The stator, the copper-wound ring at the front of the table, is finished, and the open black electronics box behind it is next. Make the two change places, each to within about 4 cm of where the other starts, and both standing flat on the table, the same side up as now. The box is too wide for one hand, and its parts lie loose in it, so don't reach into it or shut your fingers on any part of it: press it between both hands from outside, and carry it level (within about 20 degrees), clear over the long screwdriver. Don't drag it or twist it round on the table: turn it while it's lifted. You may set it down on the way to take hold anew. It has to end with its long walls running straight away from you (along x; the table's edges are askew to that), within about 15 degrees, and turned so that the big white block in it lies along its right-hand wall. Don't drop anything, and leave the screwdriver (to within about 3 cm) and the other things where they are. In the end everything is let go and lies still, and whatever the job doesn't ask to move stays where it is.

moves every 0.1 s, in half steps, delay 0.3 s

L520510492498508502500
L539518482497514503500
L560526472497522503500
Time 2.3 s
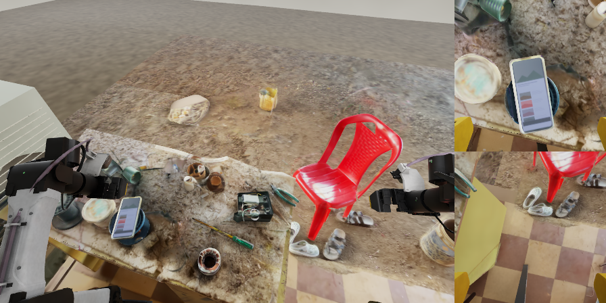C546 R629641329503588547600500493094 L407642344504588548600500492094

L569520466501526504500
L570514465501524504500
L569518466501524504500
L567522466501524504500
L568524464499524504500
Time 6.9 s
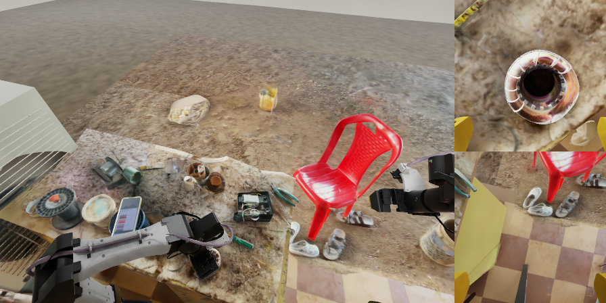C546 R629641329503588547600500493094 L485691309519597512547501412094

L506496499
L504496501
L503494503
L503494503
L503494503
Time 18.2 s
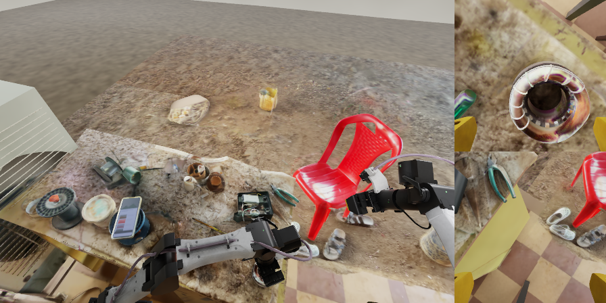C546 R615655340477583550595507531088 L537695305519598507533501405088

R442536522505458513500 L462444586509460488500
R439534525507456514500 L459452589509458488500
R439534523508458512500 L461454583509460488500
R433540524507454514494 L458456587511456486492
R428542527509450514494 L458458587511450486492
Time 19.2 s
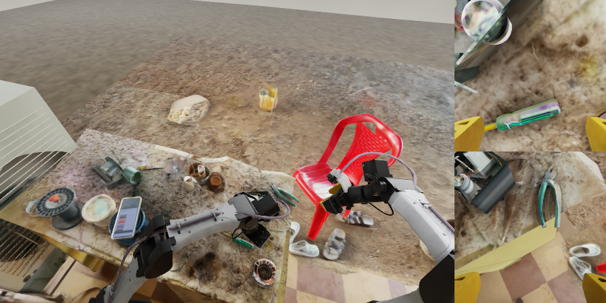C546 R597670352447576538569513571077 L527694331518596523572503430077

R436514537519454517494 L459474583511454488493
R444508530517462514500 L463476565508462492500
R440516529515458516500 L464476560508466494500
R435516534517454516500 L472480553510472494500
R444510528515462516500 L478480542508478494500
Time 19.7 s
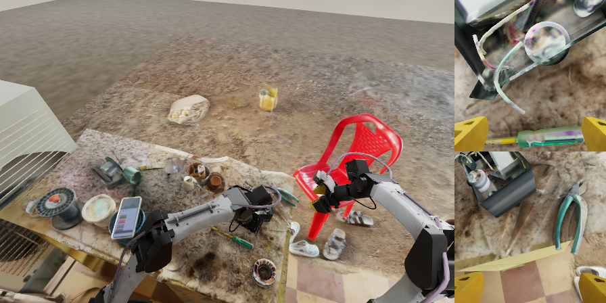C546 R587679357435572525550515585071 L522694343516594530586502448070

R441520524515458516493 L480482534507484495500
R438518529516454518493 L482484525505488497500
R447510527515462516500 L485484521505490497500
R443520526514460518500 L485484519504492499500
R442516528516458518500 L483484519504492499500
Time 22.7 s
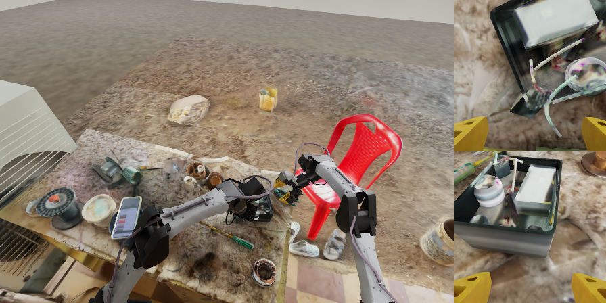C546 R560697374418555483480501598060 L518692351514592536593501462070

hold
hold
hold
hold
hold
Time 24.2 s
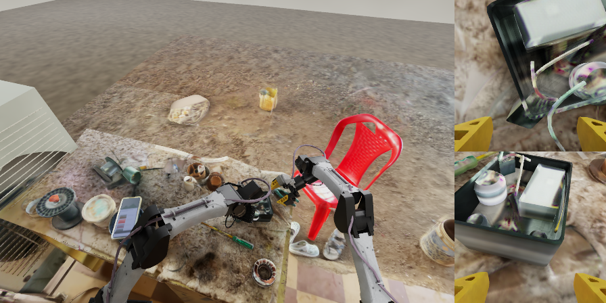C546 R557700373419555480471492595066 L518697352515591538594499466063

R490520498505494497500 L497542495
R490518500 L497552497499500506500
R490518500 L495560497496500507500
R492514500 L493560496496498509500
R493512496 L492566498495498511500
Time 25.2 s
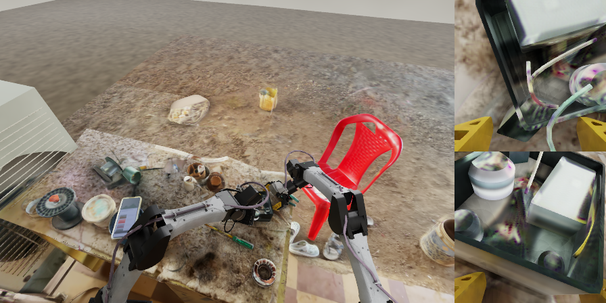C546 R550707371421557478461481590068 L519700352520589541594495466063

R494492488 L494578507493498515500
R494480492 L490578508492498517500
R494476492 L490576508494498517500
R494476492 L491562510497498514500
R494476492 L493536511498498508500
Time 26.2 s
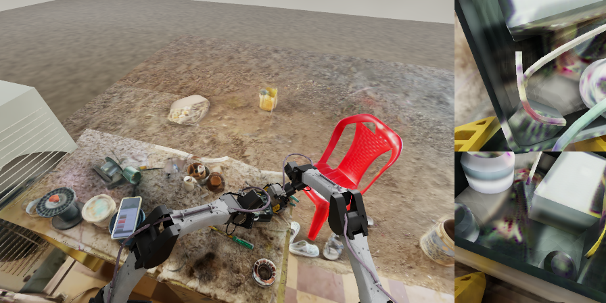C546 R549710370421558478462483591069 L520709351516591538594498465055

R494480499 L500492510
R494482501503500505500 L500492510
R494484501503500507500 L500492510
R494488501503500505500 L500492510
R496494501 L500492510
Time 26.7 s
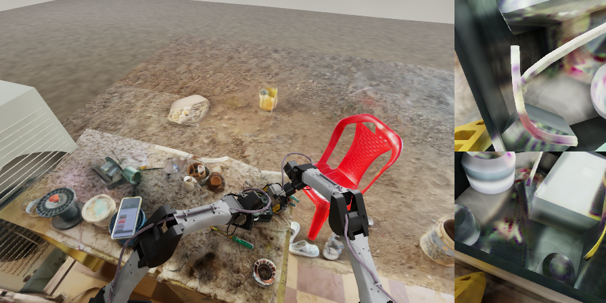C546 R549709370423560478462484591069 L519711351514592537594499465055

R495496503 L500494510
R496496501 L500494508
R496496501 L500494508
R496496501 L500494508
R496498501 L501494506
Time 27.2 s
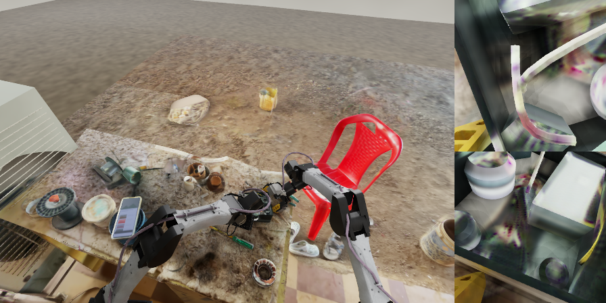C546 R549708370423560479462483591069 L519711351514592537594499465055

L501496506
L501496504
L501496504
L501496504
L501496504
L501496504
L502496502
L500498502
R472492479494494509500 L513476517509494490500
R443482460488488518500 L526456530515490481500
R421472443484484525500 L535432545521486472500
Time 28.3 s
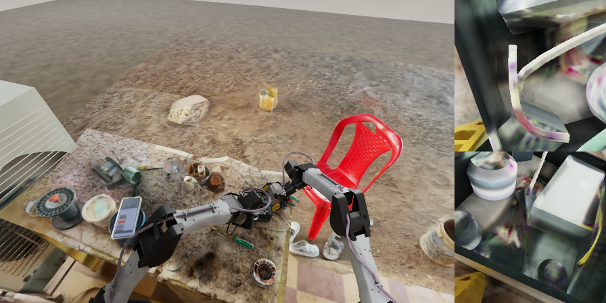C546 R549707370422559479462482591069 L519711351514592537594500465054

R397460428480478534500 L542408557524482465500
R390448424481476539500 L541392563528480465500
R383434420480476543500 L542376567531478462500
R382418424483476547500 L545356572536480459500
R379400426486476552500 L551336573537480453500
R377378427490474555500 L551314575540480452500
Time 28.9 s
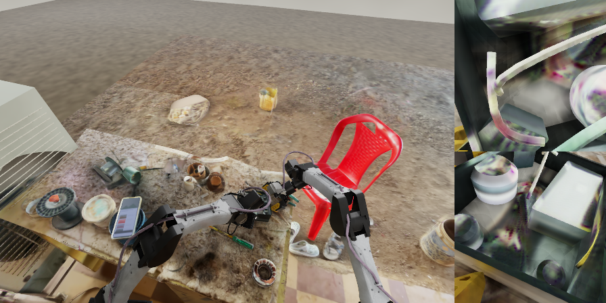C546 R548706370420557479463481591070 L521710352517591538594497466055

R377360427493474558500 L555294574541482448500
R376346421492474555500 L552280569539484447500
R374336412486474554500 L549276562537488447500
R372334395476476550500 L539282554531492452500
R367336380467476546500 L526290549527496455500
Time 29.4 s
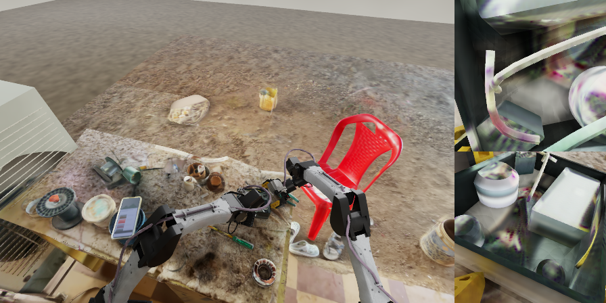C546 R547702372419555481464478591070 L520708354515590542595500467055

R367338361458482542500 L521300535524506456500
R369346347452486538500 L517314522523516460500
R368366331452492532500 L515332507525532461500
R366386314450496530500 L512348491523544460500
R360416304455500525500 L511368468519558459500
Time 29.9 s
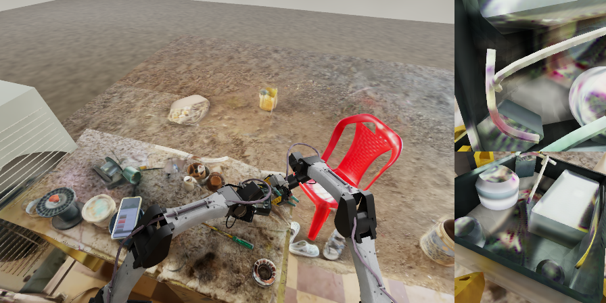C546 R547691369418554483469483594070 L519697353517590539593499463055

R363438299459504519500 L518382449518570457500
R363446309469510520500 L525390434515578454500
R364450322479514520500 L531390419513584452500
R366438340486520526500 L535390408510588449500
R370428360496524528500 L542392395506590446500
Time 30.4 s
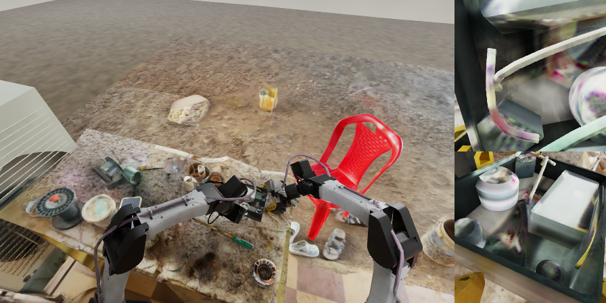C546 R540684357417556507497483599070 L509691350529590533579497438055

R376416378501530533500 L545396383500592445500
R383404393504538538500 L546402371496596444500
R379400411503546542500 L547408363492596443500
R377396429502554544500 L548412353489598440500
R387396437502560548500 L549416345485598441500
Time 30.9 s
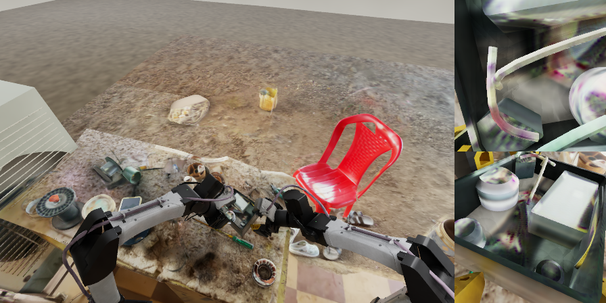C546 R528682339426554539535481592070 L496690345540589522550499414055

R398392444503566552500 L551418337483600439500
R403396456502572554500 L547422336481598438500
R407402469502578554500 L541424337479594440500
R415410479507582551500 L541426339476588441500
R425414489511584550500 L542426343474584441500
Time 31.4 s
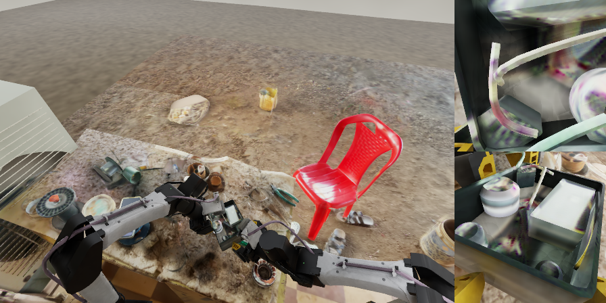C546 R514680321443551564567485572070 L487689337548588506517498401055

R434420503517578543500 L543432346470574442500
R443424516522574538500 L543436348463566445500
R456434529527560527500 L546446351458554449500
R466440540532552520500 L548456353453544453500
R489466557533542509500 L554470361452534456500
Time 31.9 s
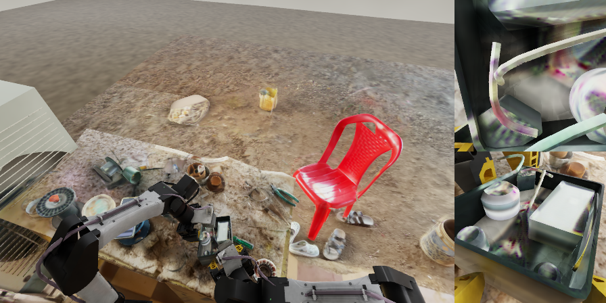C546 R500681305465552578587489547070 L480690329547588489484496401055

R503490566533534501500 L555478365450528460500
R509502576533530497500 L558488370449522462500
R512508583532528495500 L557500374449520462500
R514510585533528499500 L552512370446520465500
R517518578531526497500 L543522381449518470500
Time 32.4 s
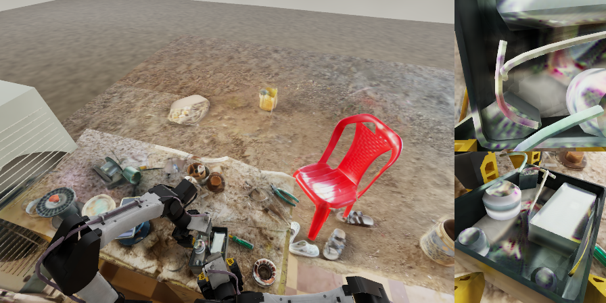C546 R494686299474555579591487539070 L478694325544588483474494404055

R525542563527524490500 L515544399456514486500
R532562558524522483500 L503554406462512494500
R536566557525522481500 L500548412466512496500
R537562555522520483500 L496546411466512498500
R533550555520520484500 L491548414469512503500
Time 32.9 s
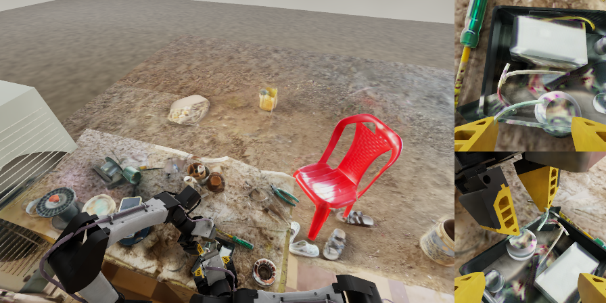C546 R491688302472553580593493537069 L484698319554580474469491406054

R531540552520520486500 L491550414469512503500
R529536545518518486500 L483548422473512508500
R526540539514514485500 L476548433478510514500
R528554521511510480500 L463560457489506522500
R530568505508504475500 L449568480499504531500
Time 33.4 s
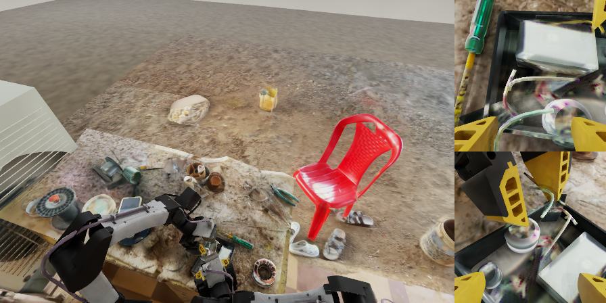C546 R490694301472553580592492537069 L486699320558577475468494405054

R531578491504500472500 L437574496508502537500
R534588477501496469500 L425580514519502543500
R542590470501496469500 L413582523522502546512
R550594468499496469500 L401584529524502548512
R556570486505504477500 L392582523520502548515
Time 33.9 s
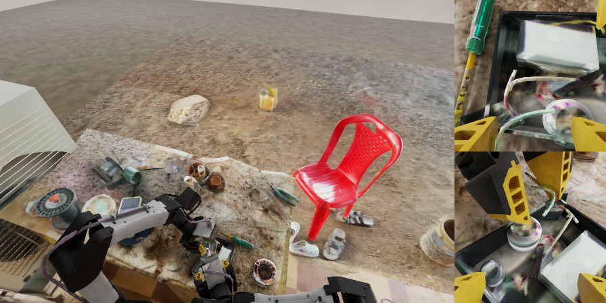C546 R490694300471553580592493538069 L486699321558578476468494405054

R564566490502508480500 L384580515516502547509
R558568497502510482500 L402576490507508543505
R545566510504512484500 L461544446490516518500
R525528536513516495500 L491532432481518504500
R523516550520520494500 L500528428478516499500
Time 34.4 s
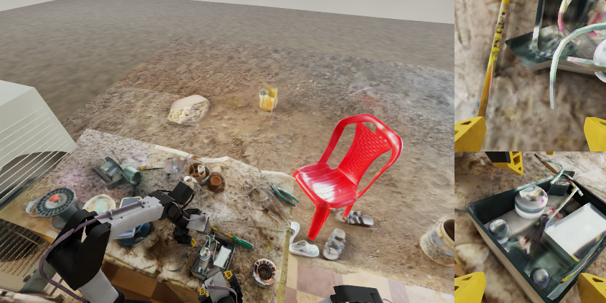C546 R495699290470559575588486546069 L474704334545589495476507403074

R525512553524520493500 L502526427476514497500
R524512555524520493500 L505524425474514496500
R523506550524518493500 L507518434477512495500
R520496546524516495500 L515508454483510492500
R514486536523512499500 L517500469488506491500
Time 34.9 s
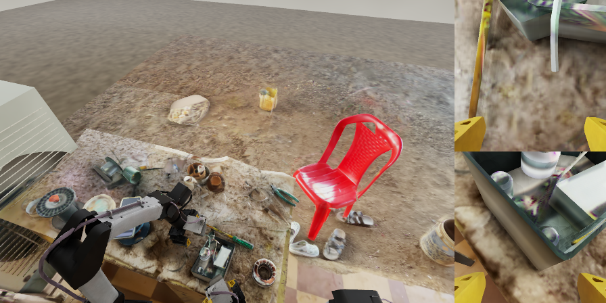C546 R497705286470565570587487549069 L469707334537593496473507404075

R508482527520508501500 L513498480492504492500
R506484518516506500500 L507498487495502495500
R505490513511504498500 L503500495
R504494509506502499500
R501496504
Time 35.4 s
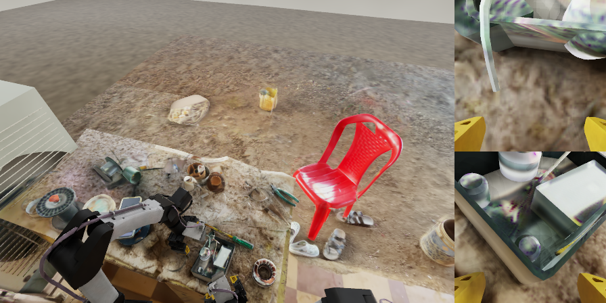C546 R499706291476561576589483543069 L470709327539591487469500405075

hold
hold
hold
hold
R502478490495494497500
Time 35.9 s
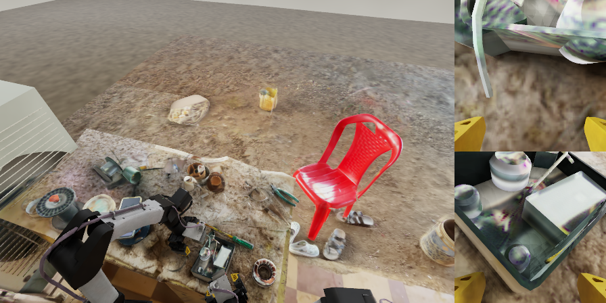C546 R499705292477557579589481540069 L471709327540590486469499405075

R504456482489490493500
R512424476478482489500
R507386469470476495500
R511386478463470502505
R521408490460468503505
R549452501459464493507
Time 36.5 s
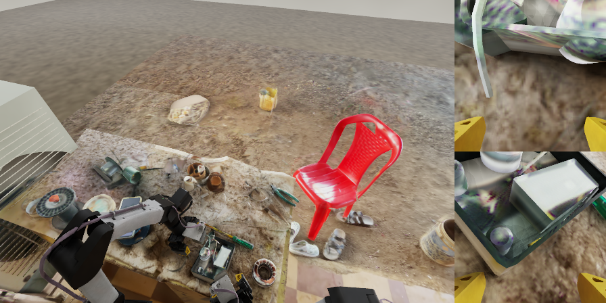C546 R504704291482564575585471545069 L471709327540590486469499405075

R571488502457462482505
R576498499455458480507
R573494496455456484505
R569488495456456486507
R561486491458456488505
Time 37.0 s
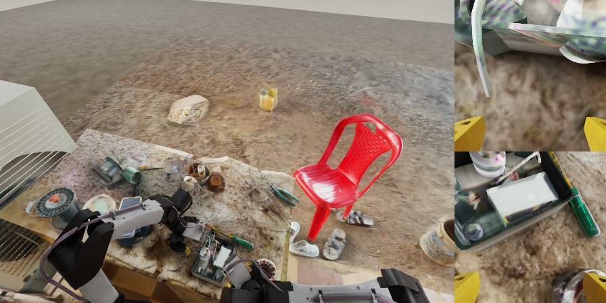C546 R515692294476579556576479561079 L471709327540591486469499405075

R540486485466462494500
R531486480469466499505
R527486480473470500505
R526484483475474501500
R520482486479478503500
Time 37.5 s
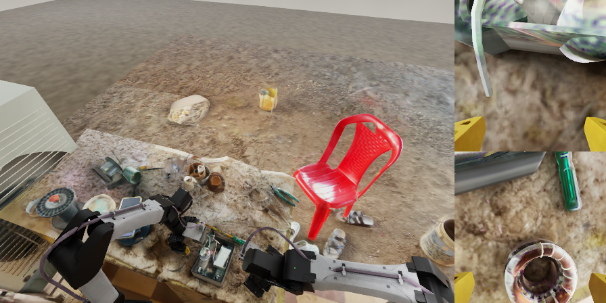C546 R530692299480593532562486577088 L471709327540591486469499405075

R516480485483480504500
R506480483486484507500
R504478482488486508500
R506480483488486508500
R509478486487486505500
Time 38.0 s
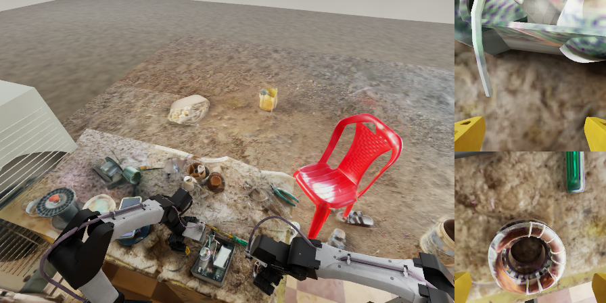C546 R536693300483596520554492584091 L471709327540591486469499405075

R511478488487488505500
R505478487488488508500
R495476487491490510500
R491476486493492511500
R491476486493494511500
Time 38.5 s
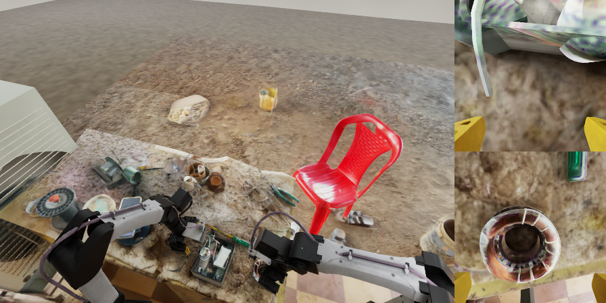C546 R540693300485598515550495587091 L471709327540591486469499405075

R491476486493494511500
R491474486493496511500
R492478488496496509500
R491484494498498508500
R492490498
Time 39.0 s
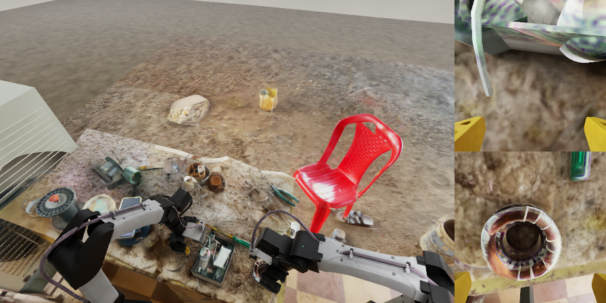C546 R540693300484598512548497588091 L471709327540591486469499405075

R496494499
R496496501
R497496503
R497496503
R498496502
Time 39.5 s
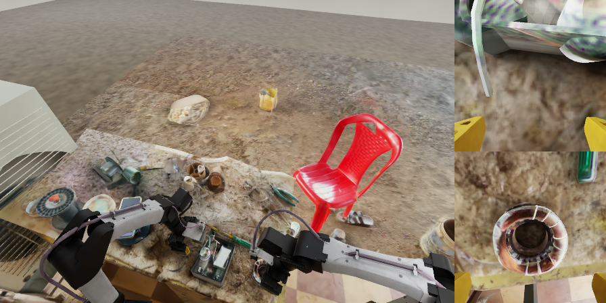C546 R539691298481598510547500588091 L471709327540591486469499405075

hold
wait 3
R493520505
R484538507
R489560504
R503586497494500488500
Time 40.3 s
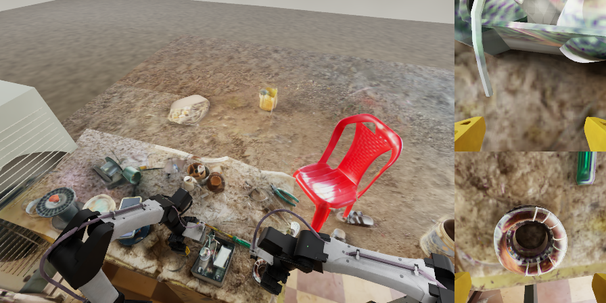C546 R539690298480597511547500588091 L471709327540591486469499405075

R516582491491500484500
R521578490493500484500
R516570491494500488500
R519572490494500488500
R521570488493500486500
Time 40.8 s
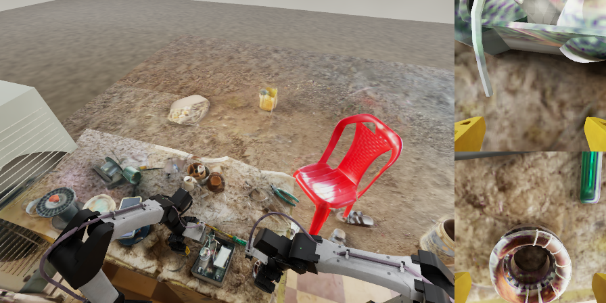C546 R534696301475596513547500588091 L471709327540591486469499405075

R523562489493500486500
R521558490494500488500
R521558490494500488500
R521558488495500487500
R523558489493500486500
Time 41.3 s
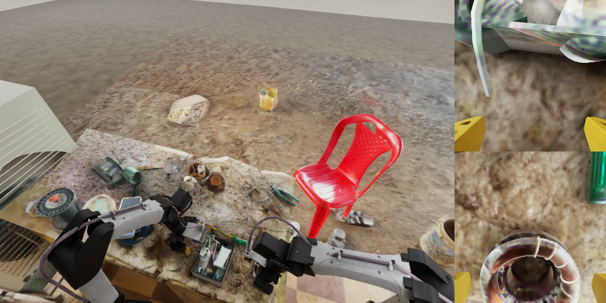C546 R534701301475596513547500588091 L471709327540591486469499405075

R523554489495500487500
R521548488494500488500
R521544488494500488500
R521542488494500488500
R521540488494500488500
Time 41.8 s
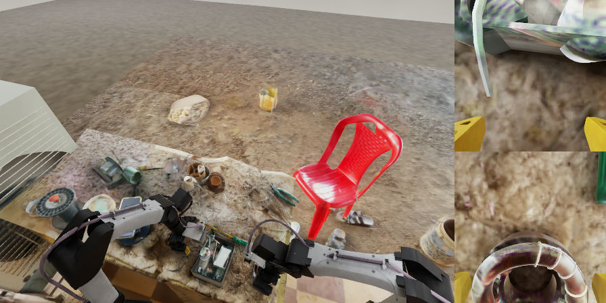C546 R534705301475596513547500588091 L471709327540591486469499405075

R521540488495500487500
R516532491494500488500
R510518494497500495500
R507506497
hold
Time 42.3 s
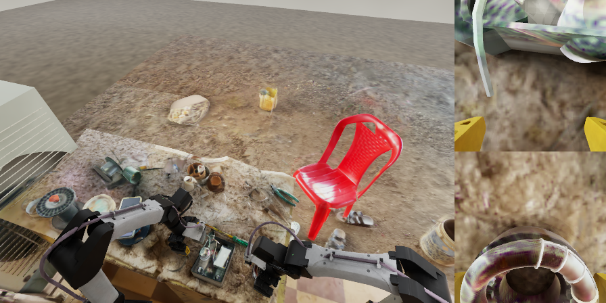C546 R536709300478597511547500588091 L471709327540591486469499405075

hold
R498496502
R498496502
hold
R498496502
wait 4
R498498502500500500460
R498498502500500500460
R498498502500500500460
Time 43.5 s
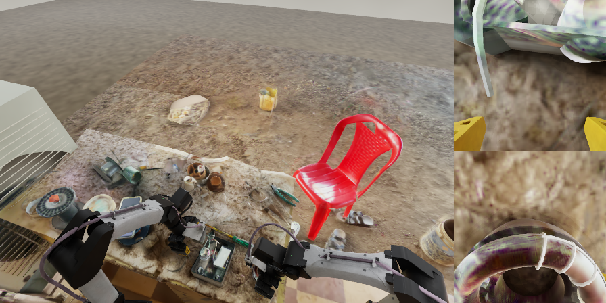C546 R537710299480598510547500588091 L471709327540591486469499405075

R498498502500500500460
R498498502500500500460
R498474502
R498450502
R492414508
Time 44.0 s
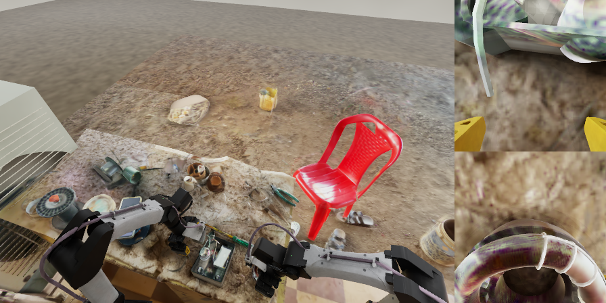C546 R537710299480598510547500588084 L471709327540591486469499405075

R480382518506500512490
R462376551512504519490
R458382579515510524490
R467402581514512522490
R479434585511514517490
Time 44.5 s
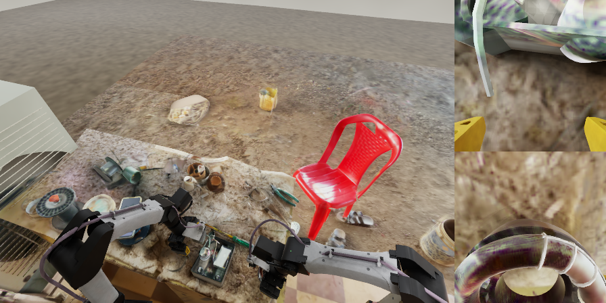C546 R541705297491599505547500588084 L471709327540591486469499405075

R482460586508514510490
R483476595505516507490
R484476597505516507490
R482470598506516510490
R480466598508514510490
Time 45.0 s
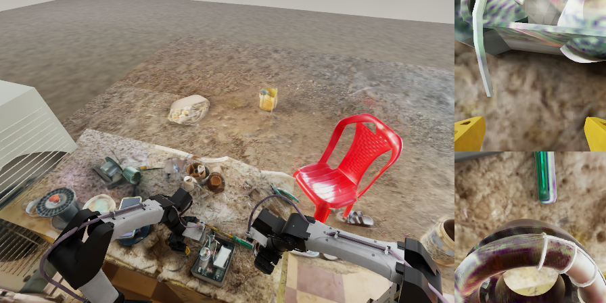C546 R538694313485598510556500583084 L471709327540591486469499405075

R479466600510514510490
R480468598508514510490
R484468599508516508490
R484468599508516508490
R483466601510516510490
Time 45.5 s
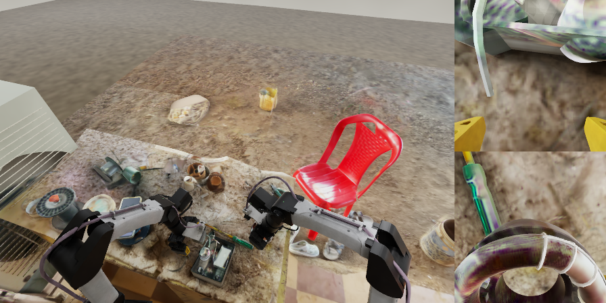C546 R537695331488599511566500575084 L471709327540591486469499405075

R485466603510518510490
R487470602510520509490
R487474602510522509490
R487476585510522509490
R489492567510516509490
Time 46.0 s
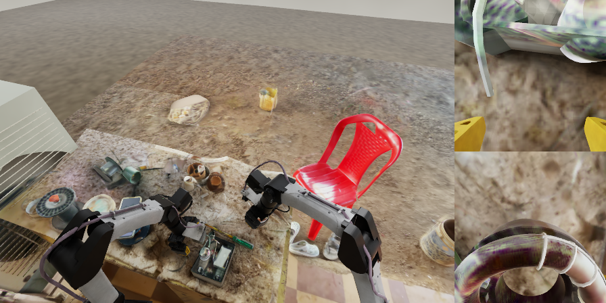C546 R536696349489599512573500568084 L471709327540591486469499405075

R490506551510510509490
R492498537510506509490
R489502528510504509490
R494502519509504506490
R495508513509504506490
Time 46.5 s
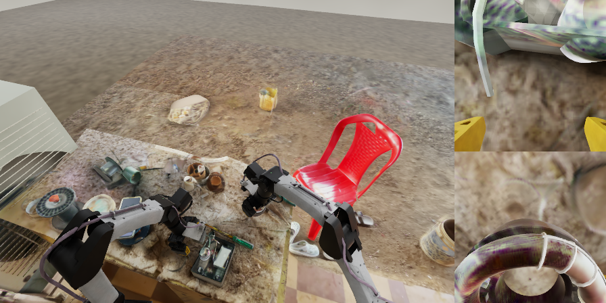C546 R536702362490599513579500561084 L471709327540591486469499405075

R501504506505504503490
R501500504505504503490
R498490510507504506490
R495490511507504506490
R498484510507504506490
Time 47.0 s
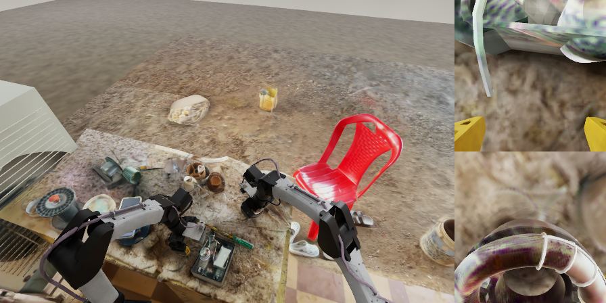C546 R535709363489598514579500561084 L471709327540591486469499405075

R498490508505504503490
R501496506503504503490
R501500504
R502504502
R502504502
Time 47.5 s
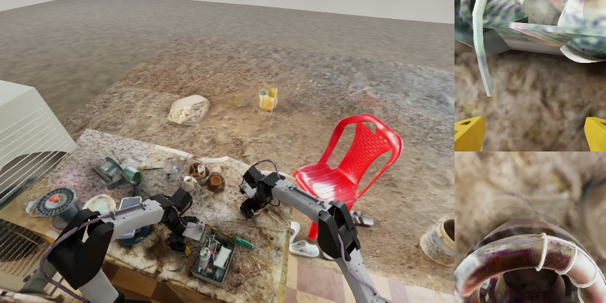C546 R534710364488598515579500561084 L471709327540591486469499405075

R503504503
R502502502
R502502502
R502502502
R502502502
